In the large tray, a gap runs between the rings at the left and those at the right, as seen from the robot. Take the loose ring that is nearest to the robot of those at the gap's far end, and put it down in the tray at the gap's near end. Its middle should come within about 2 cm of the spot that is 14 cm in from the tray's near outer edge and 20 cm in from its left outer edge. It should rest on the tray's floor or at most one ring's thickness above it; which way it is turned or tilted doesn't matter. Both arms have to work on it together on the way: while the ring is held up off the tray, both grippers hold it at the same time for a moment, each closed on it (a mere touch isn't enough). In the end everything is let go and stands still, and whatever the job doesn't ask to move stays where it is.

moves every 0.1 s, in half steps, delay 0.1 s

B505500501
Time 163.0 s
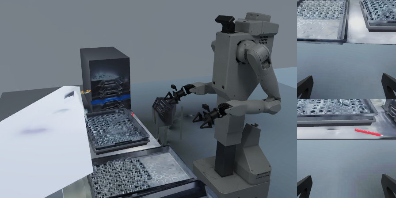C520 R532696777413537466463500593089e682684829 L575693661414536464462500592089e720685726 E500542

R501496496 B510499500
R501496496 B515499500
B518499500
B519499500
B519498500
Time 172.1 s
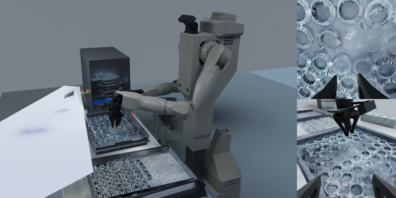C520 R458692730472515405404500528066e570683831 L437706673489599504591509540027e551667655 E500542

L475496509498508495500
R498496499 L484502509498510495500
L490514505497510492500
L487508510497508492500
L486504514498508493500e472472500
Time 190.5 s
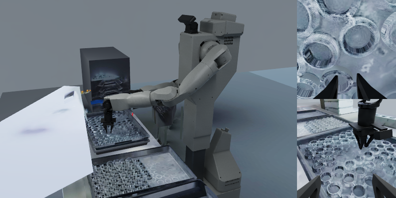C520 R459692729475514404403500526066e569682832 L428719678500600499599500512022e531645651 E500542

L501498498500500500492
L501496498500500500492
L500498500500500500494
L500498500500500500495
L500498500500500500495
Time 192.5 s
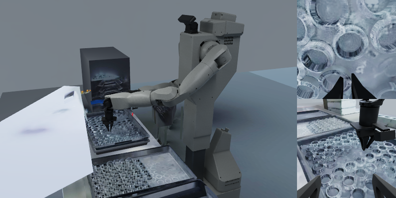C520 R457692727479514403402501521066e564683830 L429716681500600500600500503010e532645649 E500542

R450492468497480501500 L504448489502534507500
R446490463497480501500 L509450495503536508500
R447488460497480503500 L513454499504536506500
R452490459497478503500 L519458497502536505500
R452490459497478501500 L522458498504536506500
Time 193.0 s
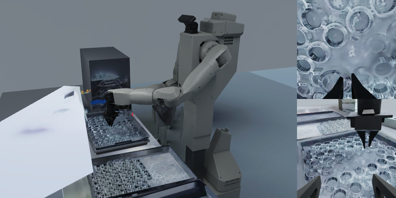C520 R448693718498513401400502502066e545683822 L432706680495600503595506471010e535642639 E500542

R453490456497480501500 L527460498504536506500
R457488451497480503500 L531464497504536506500
R467490446497478501500 L533470498504534506500
R472490450497480501500 L532476500502532505500
R477490465497488501500 L522484498502522505500
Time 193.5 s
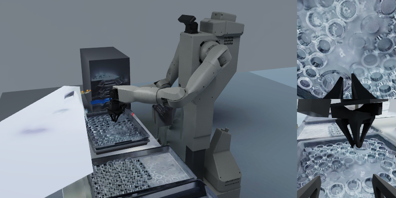C520 R440693707518512402402502483066e527680810 L440699681493599508581511442010e541640629 E500542

R486492471497492501500 L516486498502518505500
R495496474497490501500 L513488501503518503500
R499502476498490499500 L513490499501516503500
R499498476498492499500 L509490499501514503500
R498494482499494502500 L506490500503510503500
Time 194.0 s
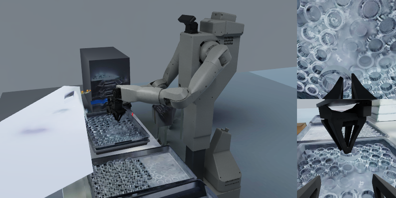C520 R438693701526510404403502474066e519677802 L444698682492599511569513429010e544639625 E500542

R499494487499494502500 L503490499503512503500
R501498487 L505492498501516503500
R501500486500494500500 L505492498500518504500
R505500483498492499500 L504490500502518505500
R503498488 L503490499503510503500
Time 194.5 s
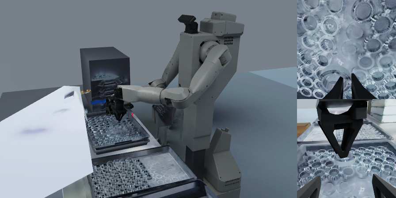C520 R438693697531509405405501469066e517676799 L446698682491599513559516421010e545639623 E500542

R500494496 L500490496
L499492497
L498492499
L497492501
L498494499
L498494499
L498494499
L498494499
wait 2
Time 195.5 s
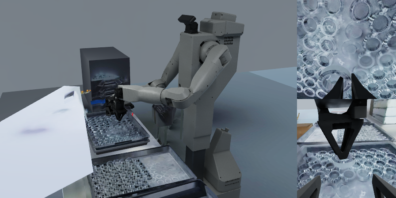C520 R438692696532509406405501468066e516676796 L446697681491599514556517419010e546638622 E500542

hold
R509504482
R518510466501502503500
R513508473
R515502472
R513504473
R511504472
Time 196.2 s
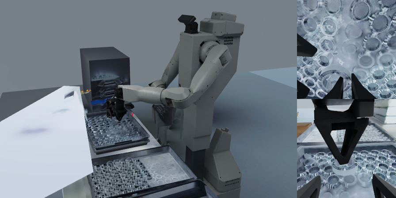C520 R441694690532509406405500468066e517677794 L446697681490599514556517419010e546638622 E500542

R510502476
R509502478
R507500483
R503500486
R503500486
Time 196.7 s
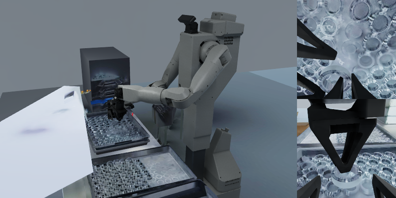C520 R443695686532509406405500468066e518677792 L446697681490599514556517419010e546638622 E500542

R504500484
R502500490
R501500492
R500500496
R499500497500502500495
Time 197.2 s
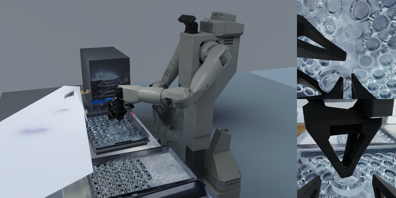C520 R444695683532509406405500468066e518678790 L446697681491599514556517419010e546638622 E500542

R499498497500502500495
R501498498500502500490
R498498499500500500490
R498498499500500500490
R499498497500500500490
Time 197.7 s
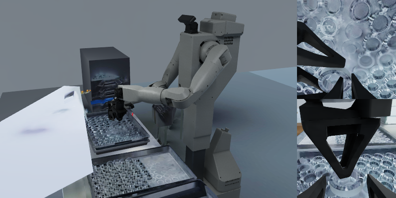C520 R444695683531509405405500469051e519678790 L446697681491599514556517419010e546638622 E500542

R501498498500502500490
R500498500500502500490
R500498500500500500490
R500500500500500500495
R498498499500500500495
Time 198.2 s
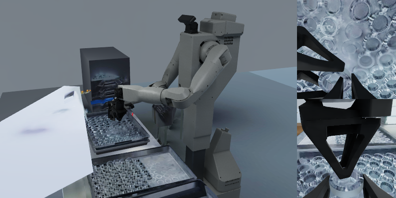C520 R444695683531509405405500469040e519678790 L446697681491599514556517419010e546638622 E500542

R498496499500500500495
R500496500500500500505
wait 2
R498498499500500500524
R498498499500500500524
R500498500500500500516
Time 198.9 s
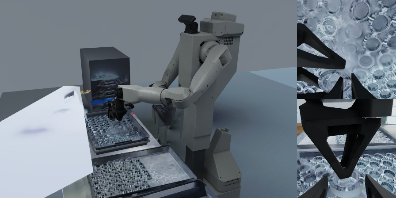C520 R444695683531509405405500469054e519678790 L446697681491599514556517419010e546638622 E500542

hold
hold
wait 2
R494494521
R488494542
R486494563502510501500
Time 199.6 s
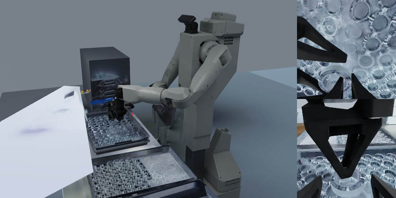C520 R444695684532509406405500468062e519678792 L446697681491599514556517419010e546638622 E500542

R486494578504518501500
R498500577503518499500
R510504573503518497500 L504498501499490497500
R517502571503520497500 L505500504497482497500
R524498574503520499500 L506500507498478495500
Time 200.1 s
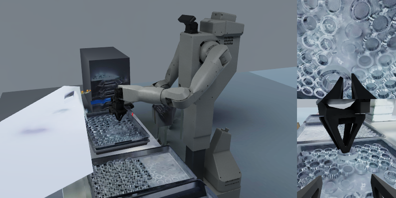C520 R441693701517510402402499482062e527680805 L446697681490599513560516422010e546638622 E500542

R520504553503514499500 L503498508499486497500
R527504552505514498500 L507502514501486498500
R531498557503520497500 L511506515500482496500
R543490566502522501500 L513508516498478495500
R537508547503514497500 L507504514499486497500
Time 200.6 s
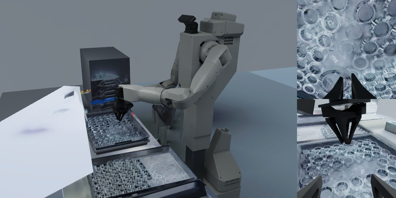C520 R446690715501510401400499499062e541683819 L447697681491599509573513433010e546639623 E500542

R538510541503516497500 L509508516499484497500
R524502527503512499500 L506506511499488497500
R532492532503516499500 L510512513499484497500
R526504526503512497500 L508508512499488497500
R529498524501510498500 L509508510499490497500
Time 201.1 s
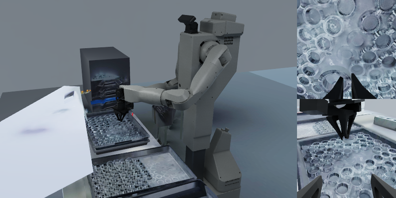C520 R452691725487513402401500513062e556683827 L449700684492599507582511444010e546642624 E500542

R528504526503520499500 L508518512500480496500
R531496530503528499500 L509528514498468495500e497506514
R531502519501516496500 L510532517498466493500e493508517
R523508503 L511536515498466493500
R503502499 L506536511498466493500
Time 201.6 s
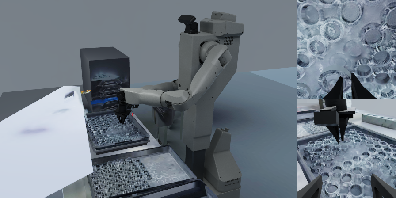C520 R459692730474514405404500527062e570683831 L451706685494600504594507465010e546644627 E500542

R495496502 L506536511497466492500
R495496502 L505534509497464492500
R497496501 L505530510498464495500
R497496501 L503526510498466495500
R497498501 L504524506498466493500
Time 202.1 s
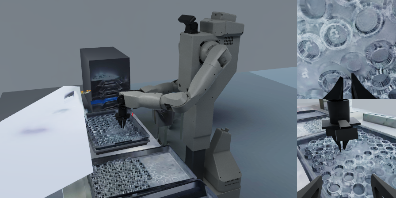C520 R459692730474514405404501527062e570683831 L451714686498600500600502497010e546649632 E500542

R497496501 L502518507500480496500
R497496501 L502512507
R497496501 L502510505e495494502
L500506504e496494500
R497496501 L503506503
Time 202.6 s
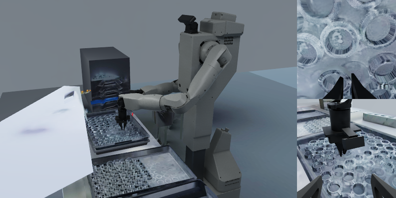C520 R459692730474515405404501527062e570683831 L452719687501600500600499510010e546651635 E500542

L499502502
L501502503498500499514
L503500503498500499510
L501500503500500500506
hold
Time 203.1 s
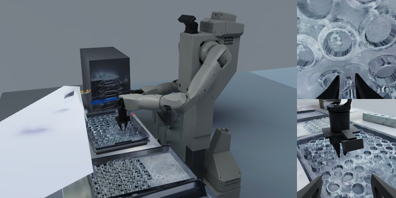C520 R459692730474515405404501527062e570683831 L452719687501600500600499510020e545651635 E500542

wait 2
L501486503
L501474503
L502462501
L498456499
L498460493
L499474491
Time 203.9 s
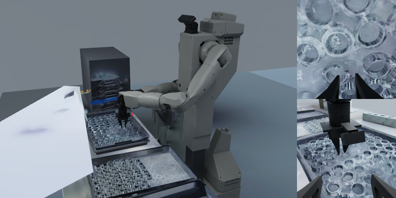C520 R459692730474515405404501527062e570683831 L452713689501600500600499509020e545649634 E500542

L500480494
L501482496
L501480496e492478488
L500480496e493476486
L497476492
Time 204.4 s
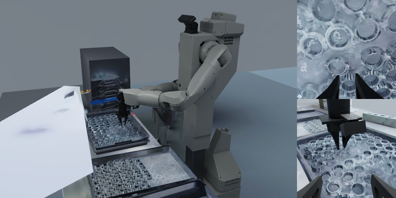C520 R459692730474515405404501527062e570683831 L452709689501600500600499509020e544646632 E500542

L498478495
L501486496
L501492496
L501496496
L502498494
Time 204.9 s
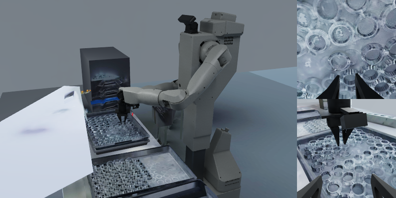C520 R459692730474515405404501527062e570683831 L452706688501600500600499509020e543644630 E500542

L501498496
L501498496
hold
L501498498
hold
L501496496
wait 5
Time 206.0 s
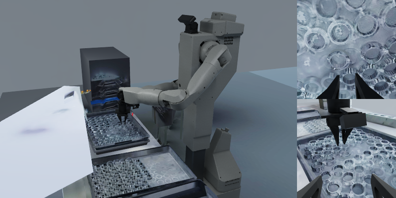C520 R459692730474515405404501527062e570683831 L452706688501600500600499509020e543644630 E500542

hold
hold
hold
hold
hold
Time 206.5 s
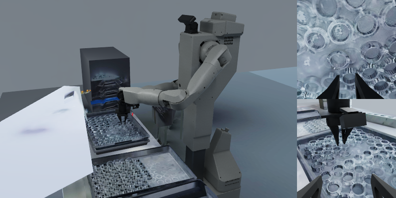C520 R459692730474515405404501527062e570683831 L452706688501600500600499509020e543644630 E500542

hold
hold
hold
hold
hold
